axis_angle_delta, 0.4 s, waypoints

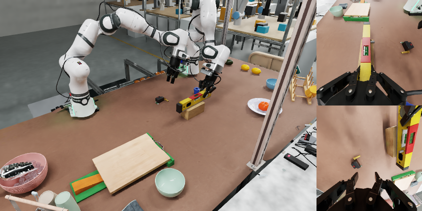R 257 31 182, 10 -38 -92, 96 -22 20, 60. L 458 152 116, 1 -57 -82, -100 -1 -1, 33. Camera 1270 -850 857, -67 51 -55, 61 79 -1

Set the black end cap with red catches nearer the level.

right position: -3.8 -0.6 -5.1; rotation: -0.76 0.28 0.58 17.3; gripper: 6.0
left position: 0.2 0.1 0.1; rotation: 0.47 0.08 0.88 0.3; gripper: 0.0
